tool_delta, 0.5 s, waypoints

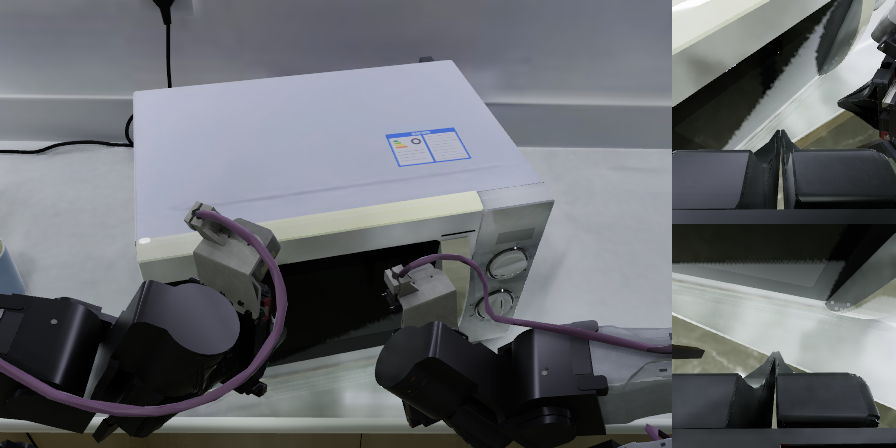R 95 613 400, -30 56 78, 91 -7 40, 0. L -49 508 383, 52 33 79, 85 -9 -52, 0. Camera 714, 1 68 73, 100 -2 0

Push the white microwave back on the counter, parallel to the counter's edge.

R461515573467537508500 L385463551525518512500
